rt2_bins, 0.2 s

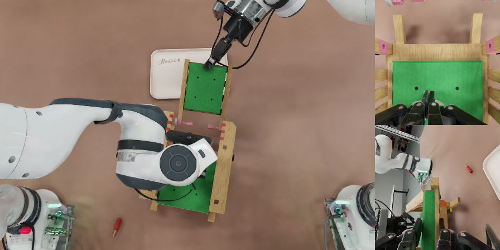R 409 -45 235, -65 62 -44, 48 -12 -87, 26. L 100 31 139, 15 -2 -99, -21 -98 -2, 0. Camera -82 7 1034, 35 2 -94, -1 -100 -2

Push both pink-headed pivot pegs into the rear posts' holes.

0 125 129 123 130 134 129 254 128 128 128 128 128 129 254
